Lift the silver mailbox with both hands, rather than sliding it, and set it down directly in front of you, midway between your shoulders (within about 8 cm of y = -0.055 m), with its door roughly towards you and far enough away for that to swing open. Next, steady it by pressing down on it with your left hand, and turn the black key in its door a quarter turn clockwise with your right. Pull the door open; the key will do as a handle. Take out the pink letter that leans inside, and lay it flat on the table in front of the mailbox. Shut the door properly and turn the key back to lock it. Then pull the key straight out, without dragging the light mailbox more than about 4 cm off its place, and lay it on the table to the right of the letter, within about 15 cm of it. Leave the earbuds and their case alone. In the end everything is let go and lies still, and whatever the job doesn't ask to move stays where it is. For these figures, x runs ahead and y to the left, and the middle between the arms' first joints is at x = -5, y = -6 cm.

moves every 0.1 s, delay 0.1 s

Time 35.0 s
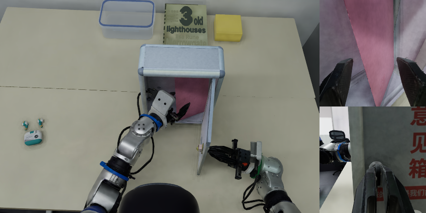C561 R536678316406470519519503598005e576672266 L522687360565523573575499434050e469678285

L502498500
L502499499
hold
hold
L502500498500504500460
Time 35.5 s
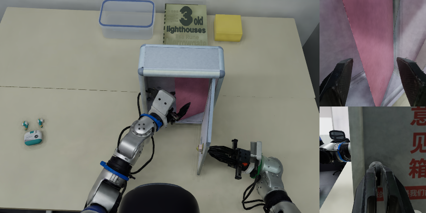C561 R536678316406470519519503598005e576672266 L522686360565523573575499434050e469678286

L503500496500506500460
L503500495500508500465
L501501496500508500484
L500501498500505500500
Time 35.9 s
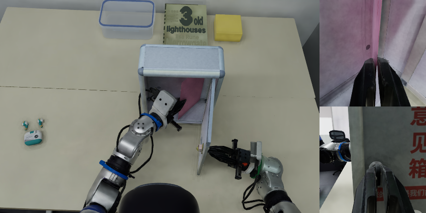C561 R536678316406470519519503598005e576672266 L524686359570522568570499429001e469677286

hold
L499495500
L498490501
L498486500
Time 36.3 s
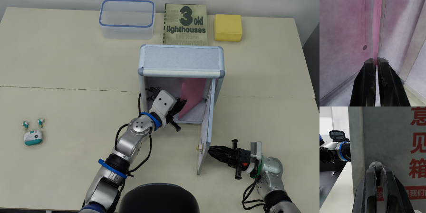C561 R536678316406470519519503598005e576672266 L524685358573522565567499425001e468677287

L497484499499498499499
L495485496499495499499
L494485493500494499499
L495492495500495499499
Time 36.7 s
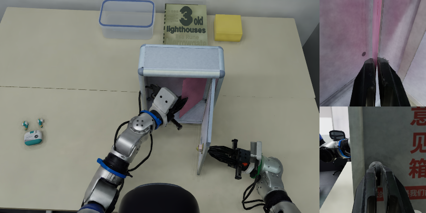C561 R536678316406470519519503598005e576672266 L524680357572522566568499427001e468676287

L495497498
L496500501
L497501501
L497501501
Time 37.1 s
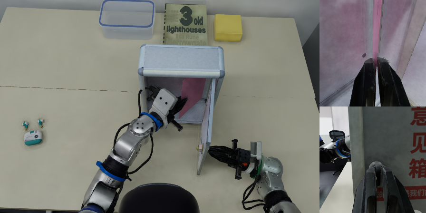C561 R536678316406470519519503598005e576672266 L524678356570521568570500429001e467677286

L497501501
L497501501
L498501500
hold
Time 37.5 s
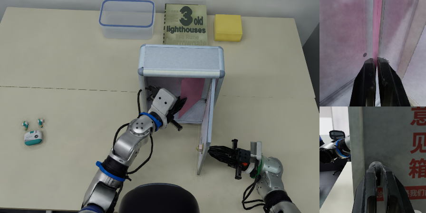C561 R536678316406470519519503598005e576672266 L523678356569521569570499429001e467678286

hold
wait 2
R500501500 L494503489501498503499
R500502500 L489505477503496506499
R500502500 L486504467507498509499
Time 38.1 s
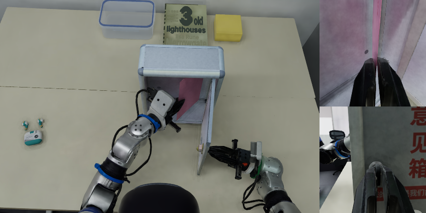C561 R536678316406470519519503598005e576672266 L522679355568522570572499430001e466678285

R500502500 L487501464510501511499
L490499473509502509499
L490498472510504509499
L486501469511505510499
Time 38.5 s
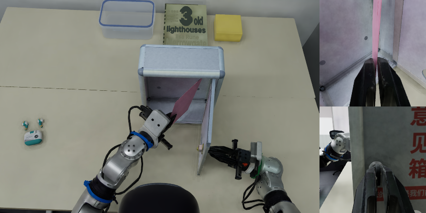C561 R536678316406470518518503598005e576672266 L515681343565524573572514432001e458684275

L486502470510505510499
L487499470512506510499
L484501469513507511499
L487501477510505509499
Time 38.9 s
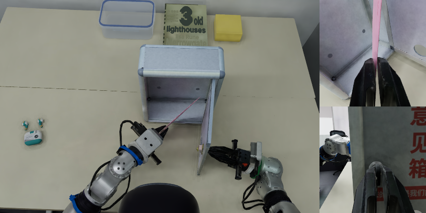C561 R536678316406470518518503598005e576672266 L510682334565523572566529431001e449684269

L489500483511507508499
L484504487512508510499
L477510489514510514499
L477509492514511514499
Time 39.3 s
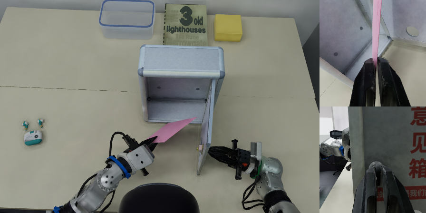C561 R536678316406470518518503598005e576672266 L502684326569522569553548431001e439680261

L477508495514511514499
L479509495514511514499
L481511495514510514499
L483512495514510514499
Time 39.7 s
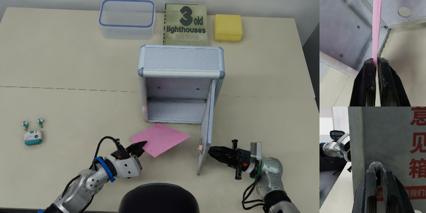C561 R536678316406470518518503598005e576672266 L495687324575523563534567435001e433674257

L488513495514510514499
L491513496513510515499
L497513496513510515499
L500515495513510515499
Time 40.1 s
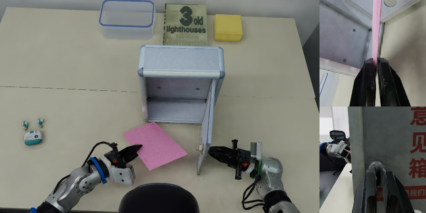C561 R536678316406470518518503598005e576672266 L492690322579525557514582445001e431672257

L504516495512510515499
L506516495512510516499
L509516496512510516499
L511516497512510515499
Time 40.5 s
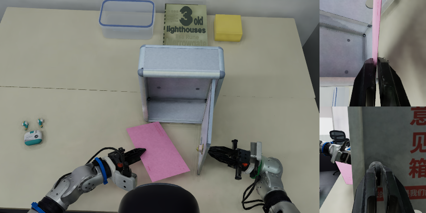C561 R536678316406470518518503598005e576672266 L495694321581530550491591459001e431671260

L509517498512510515499
L506518499512510515499
L503518499511509514499
L502517500509507511499
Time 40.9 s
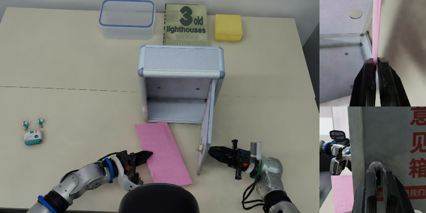C561 R536678316406470518518503598005e576672266 L499697320582536545473593475001e432672264

L500515500507505508499
L499513501504502505499
L498512501502501504499
L498511502501500503499
